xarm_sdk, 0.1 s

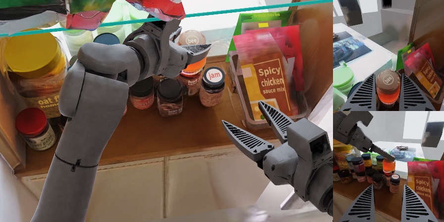R 413 -151 182, 86 28 -42, 31 -95 0, 77. L 611 -88 196, 54 -60 -59, -74 -67 0, 68. Camera 78 78 903, 47 -9 -88, -20 -98 0
right.set_servo_cartesian([413.1, -150.9, 182.4, 179.5, -65.1, 18.5])
right.set_gripper_position(545)
left.set_servo_cartesian([611.5, -87.9, 195.7, -179.5, -54.0, -48.3])
left.set_gripper_position(482)

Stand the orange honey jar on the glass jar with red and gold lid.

right.set_servo_cartesian([413.1, -150.8, 182.4, 179.5, -65.1, 18.5])
right.set_gripper_position(558)
left.set_servo_cartesian([593.1, -72.7, 205.1, -179.9, -56.5, -47.2])
left.set_gripper_position(493)
